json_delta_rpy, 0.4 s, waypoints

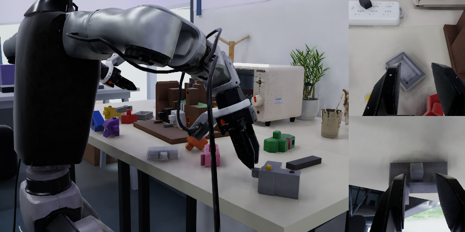R 218 -316 44, 21 -32 -92, 85 52 2, 31. L 306 304 109, 87 -4 -49, -4 -100 2, 33. Camera -232 -733 236, 55 81 -19, 83 -56 0

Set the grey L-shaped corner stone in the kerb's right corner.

{"right": {"position": {"x": 1.4, "y": -7.4, "z": -17.6}, "rotation": {"roll": -0.2, "pitch": 0.4, "yaw": 0.3}, "grip": 0.36}, "left": {"position": {"x": 0.1, "y": -0.3, "z": 0.1}}}
